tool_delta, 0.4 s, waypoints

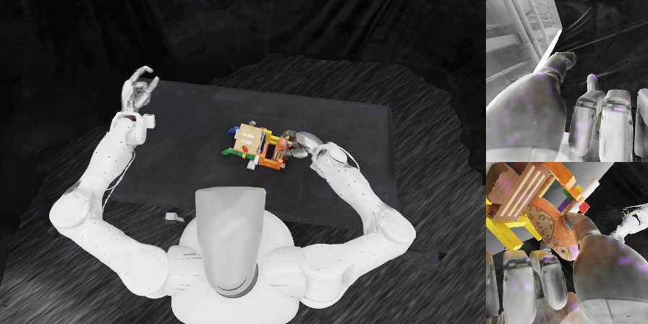R 151 1153 422, -75 66 0, -8 -10 -99, 33, tips -46 -76 199, -46 -120 200, -24 -78 98, -3 -82 92, 18 -87 80. L -315 905 593, 80 -15 59, -56 19 81, 32, tips -46 73 197, -45 113 197, -25 75 101, -5 78 96, 15 80 86. Camera 1288, -1 96 30, 100 1 0

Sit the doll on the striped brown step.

R505499504500500500467t500500500r500500500 L500500500500500500501t500500500l500500500
